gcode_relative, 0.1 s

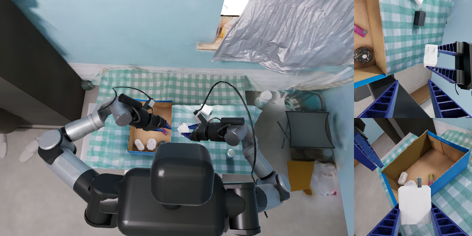R 317 -43 236, 20 81 -55, 77 -48 -42, 46. L 309 49 279, 0 -62 -78, 6 -78 62, 52. Camera 27 -12 1341, 30 1 -95, 3 -100 0

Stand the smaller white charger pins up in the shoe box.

T1 G91 G1 X-2.3 Y10.0 Z8.3 A2.0 B-2.4 C1.7 S0.0
T2 G91 G1 X1.7 Y-7.9 Z9.4 A-2.6 B-1.0 C-1.2 S51.8
